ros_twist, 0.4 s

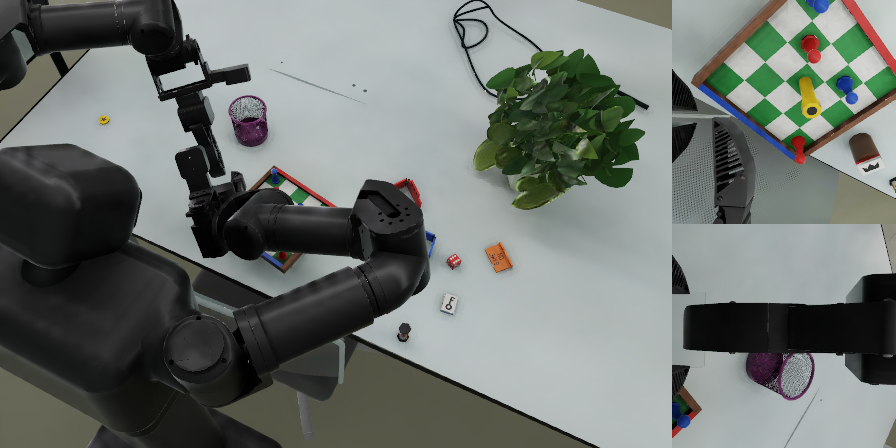R 381 33 186, 68 44 -59, 63 -76 16, 48. L 395 48 201, -38 -48 -79, -68 -44 59, 8. Camera -166 -492 1236, 46 23 -86, 44 -90 0

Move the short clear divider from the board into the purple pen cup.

right_twist: {linear: {x: 0.000, y: 0.000, z: 0.000}, angular: {x: 0.00, y: 0.00, z: 0.00}}
right_gripper: {position: 0.043}
left_twist: {linear: {x: 0.000, y: 0.001, z: -0.001}, angular: {x: 0.00, y: 0.00, z: 0.00}}
left_gripper: {position: 0.000}
